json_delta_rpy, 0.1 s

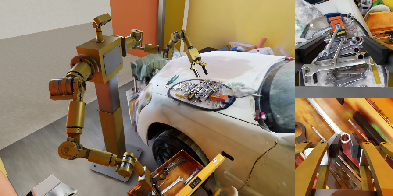R 562 -510 -322, 42 11 -90, 29 -96 2, 19. L 675 222 160, 56 -47 -68, -64 -77 0, 79. Camera 695 -1069 787, -28 78 -56, 94 34 0

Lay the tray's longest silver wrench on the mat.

{"right": {"grip": 0.00}, "left": {"position": {"x": 12.2, "y": -3.5, "z": -3.3}, "rotation": {"roll": -0.2, "pitch": -0.3, "yaw": -1.1}, "grip": 0.88}}
